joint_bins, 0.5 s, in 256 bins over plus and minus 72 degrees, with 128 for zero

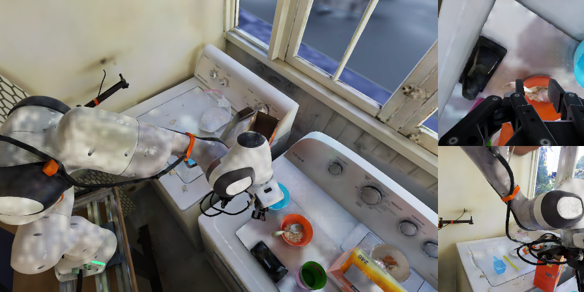R joints -13 12 0 -119 -22 140 49, 598 -189 155, 12 -29 -95, 73 67 -11, 34. Camera 350 -367 923, 24 53 -81, 91 -41 0

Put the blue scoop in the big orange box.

136 116 137 111 156 127 87 97
